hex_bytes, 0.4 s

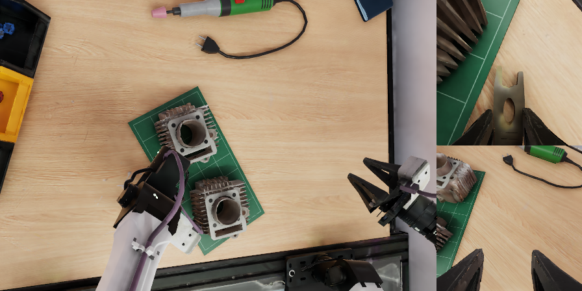R 460 494 -43, -49 64 59, 76 -1 65, 41. L 127 696 -144, 38 87 -32, -62 -3 -79, 23. Camera 714, 33 94 1, 94 -33 0

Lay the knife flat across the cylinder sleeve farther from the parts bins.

8008008008008008008BFA077FB4B8815804812D0A
